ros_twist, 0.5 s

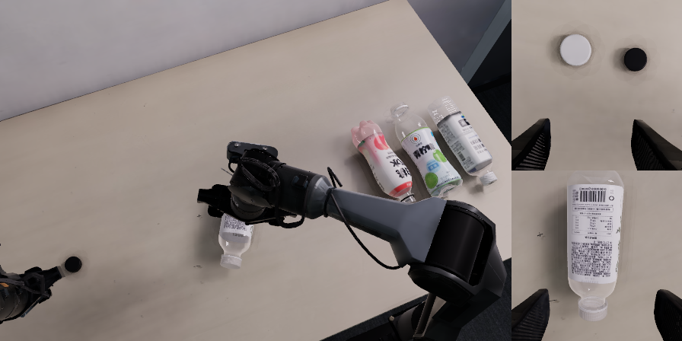R 288 -73 148, 17 3 -98, -48 -87 -11, 74. L 290 320 132, 29 2 -96, 14 -99 2, 54. Camera 1 18 945, 40 -16 -90, -36 -93 0

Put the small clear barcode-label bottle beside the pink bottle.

right_twist: {linear: {x: 0.041, y: 0.019, z: -0.089}, angular: {x: -0.14, y: 0.13, z: -0.02}}
right_gripper: {position: 0.099}
left_twist: {linear: {x: 0.000, y: 0.000, z: 0.000}, angular: {x: 0.00, y: 0.00, z: 0.00}}
left_gripper: {position: 0.055}
